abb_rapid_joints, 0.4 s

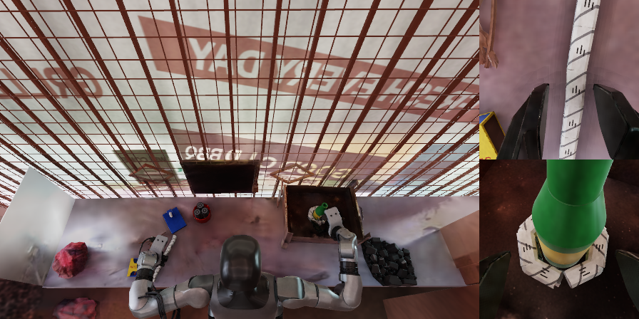R joints -1 -73 -26 -3 52 45 40, 292 -317 148, 71 28 -65, 36 -93 -1, 81. L joints 35 78 30 -8 -49 50 -32, 141 364 22, 25 -6 -97, -27 -96 -1, 35. Camera -89 0 1191, 54 3 -84, 4 -100 -2
T_ROB_R: MoveAbsJ [-1.4,-73.1,-25.9,-3.3,52.0,44.5,40.2], vmax, fine, tool0;
T_ROB_R: g_MoveTo 80.6;
T_ROB_L: MoveAbsJ [35.3,78.4,30.1,-8.4,-49.1,49.9,-31.9], vmax, fine, tool0;
T_ROB_L: g_MoveTo 35.2;

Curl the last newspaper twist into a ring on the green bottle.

T_ROB_R: g_MoveTo 81.8;
T_ROB_L: MoveAbsJ [33.1,79.0,26.5,-6.8,-49.5,48.5,-32.3], vmax, fine, tool0;
T_ROB_L: g_MoveTo 0.0;
